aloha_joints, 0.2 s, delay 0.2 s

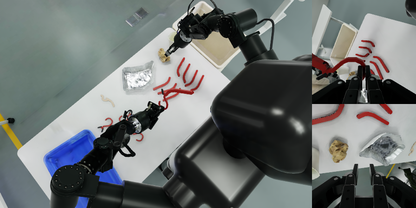R joints 96 -18 -72 58 -21 22 27, 461 -240 193, 28 33 -90, -15 94 30, 25. L joints -98 38 34 -114 -14 -17 -3, 245 17 305, -3 -80 -60, -44 55 -71, 8. Camera 112 169 1121, 19 -18 -96, -67 -74 0
[-1.718, 0.658, 0.589, -1.987, -0.237, -0.290, -0.052, 0.09, 1.671, -0.320, -1.254, 1.011, -0.375, 0.382, 0.463, 0.29]

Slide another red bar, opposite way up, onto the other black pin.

[-1.643, 0.745, 0.600, -1.965, -0.081, -0.405, -0.168, 0.00, 1.578, -0.296, -1.268, 1.015, -0.630, 0.155, 0.563, 0.30]
